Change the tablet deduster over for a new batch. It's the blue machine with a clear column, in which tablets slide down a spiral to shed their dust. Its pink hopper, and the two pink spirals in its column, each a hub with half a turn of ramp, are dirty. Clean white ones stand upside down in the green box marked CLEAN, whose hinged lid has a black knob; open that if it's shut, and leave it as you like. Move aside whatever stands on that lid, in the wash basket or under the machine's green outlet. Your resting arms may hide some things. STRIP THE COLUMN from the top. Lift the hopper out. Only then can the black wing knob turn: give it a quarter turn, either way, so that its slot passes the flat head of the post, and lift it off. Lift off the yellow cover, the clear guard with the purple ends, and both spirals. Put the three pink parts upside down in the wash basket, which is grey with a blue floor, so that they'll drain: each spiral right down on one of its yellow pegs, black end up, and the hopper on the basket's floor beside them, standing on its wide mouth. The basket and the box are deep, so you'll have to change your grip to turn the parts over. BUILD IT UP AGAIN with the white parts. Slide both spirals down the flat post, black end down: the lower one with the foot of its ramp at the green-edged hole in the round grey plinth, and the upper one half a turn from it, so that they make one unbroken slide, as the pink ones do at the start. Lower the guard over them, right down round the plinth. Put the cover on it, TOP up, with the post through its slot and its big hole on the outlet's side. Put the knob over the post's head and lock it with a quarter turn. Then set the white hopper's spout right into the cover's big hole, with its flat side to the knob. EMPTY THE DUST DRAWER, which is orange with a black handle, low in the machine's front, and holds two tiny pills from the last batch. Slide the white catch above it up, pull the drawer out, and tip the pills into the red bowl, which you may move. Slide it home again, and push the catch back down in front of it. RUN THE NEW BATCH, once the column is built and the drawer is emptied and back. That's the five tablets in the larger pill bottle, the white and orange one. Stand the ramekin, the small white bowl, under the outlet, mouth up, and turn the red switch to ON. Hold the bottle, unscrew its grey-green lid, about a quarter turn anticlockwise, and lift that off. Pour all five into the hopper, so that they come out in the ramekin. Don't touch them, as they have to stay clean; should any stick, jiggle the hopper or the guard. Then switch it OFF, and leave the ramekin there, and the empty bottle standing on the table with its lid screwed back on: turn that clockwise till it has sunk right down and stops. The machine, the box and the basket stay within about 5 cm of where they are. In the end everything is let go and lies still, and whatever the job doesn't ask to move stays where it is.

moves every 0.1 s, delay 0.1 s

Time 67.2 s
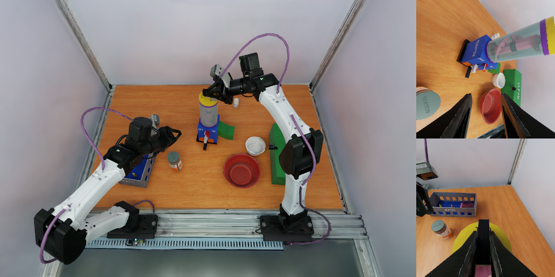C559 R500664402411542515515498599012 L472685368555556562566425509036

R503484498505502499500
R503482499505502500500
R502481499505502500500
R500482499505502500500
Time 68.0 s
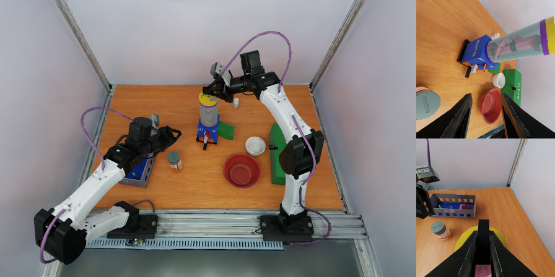C559 R500660402410541516515495599012 L472685368555556562566425509036

R501494500502502498500
R500493500502502498500
R500500500500500500500
R500500500
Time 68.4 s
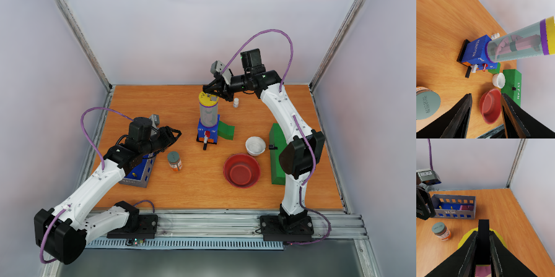C559 R500658401410541516515495599012 L472685368555556562566425509036

R500502500
R499502500
R499502500
R499502500
R499502500
R499502500
R499502500
R499502500
R499502500
R499502500
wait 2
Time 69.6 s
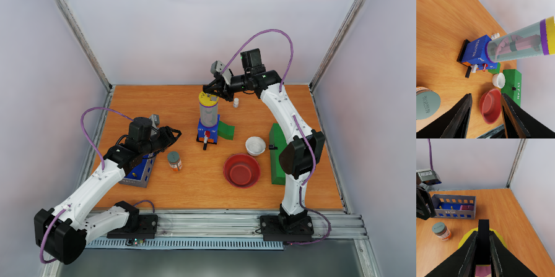C559 R500659401410541516515495599012 L472685368555556562566425509036

hold
hold
R510492499500501499500 L504495504504507506540
R520486497499501499500 L508490509508514512540
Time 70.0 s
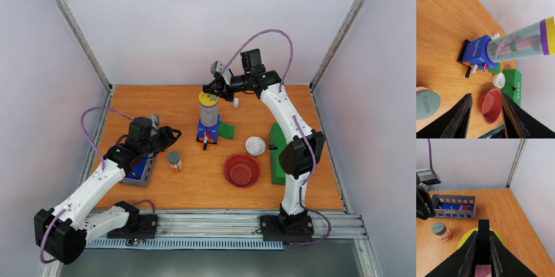C559 R500659401410541516515495599012 L472684368555556562566426508043

R539489509498512495500 L516479518515524520540
R556492523498523492500 L522473525519531526517
R562506538497536490500 L524471528522535529511
R561517546497544489500 L523471528524537530500
